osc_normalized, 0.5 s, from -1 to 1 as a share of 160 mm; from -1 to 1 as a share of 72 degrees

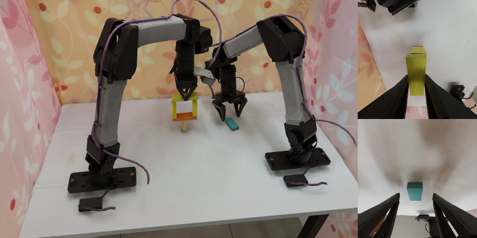R 241 -154 33, -33 -9 -94, 24 -97 0, 62. L 225 27 162, 1 -1 -100, -100 0 -1, 28. Camera -571 159 731, 76 -11 -64, -14 -99 0

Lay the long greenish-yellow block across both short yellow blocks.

[-0.006, -0.003, -0.027, 0.001, 0.000, -0.002, -0.36, -0.001, -0.002, -0.027, 0.000, 0.000, 0.000, 0.75]
